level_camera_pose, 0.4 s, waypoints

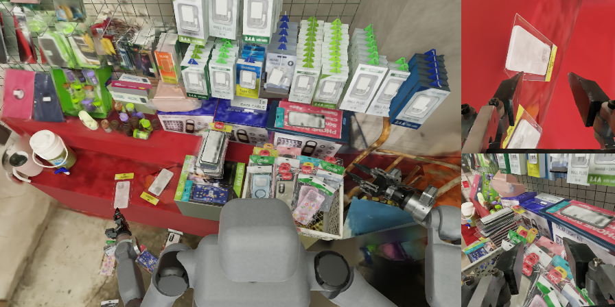R 401 873 413, -67 28 69, 72 2 69, 44. L -599 1408 430, -43 48 77, -23 -88 42, 47. Camera 1512, -1 88 48, 100 2 0
R600718353433528569572502569044 L350852358457548577477412542047

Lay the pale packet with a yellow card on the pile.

L346875367444526578485403521046
